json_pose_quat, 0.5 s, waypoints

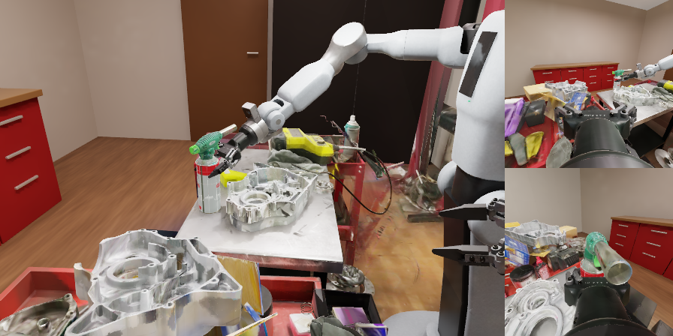R 755 11 128, 60 70 -38, 76 -65 1, 66. L 298 465 263, 89 -37 -27, -38 -93 2, 102. Camera 492 908 531, 12 -91 -39, -99 -13 0
{"right": {"position": [0.755, 0.011, 0.128], "rotation": [0.230, -0.754, -0.352, -0.505], "gripper": 0.066}, "left": {"position": [0.298, 0.465, 0.263], "rotation": [0.123, 0.783, -0.148, 0.592], "gripper": 0.102}}

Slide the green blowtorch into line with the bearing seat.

{"right": {"position": [0.752, 0.010, 0.134], "rotation": [0.116, -0.812, -0.168, -0.547], "gripper": 0.025}}
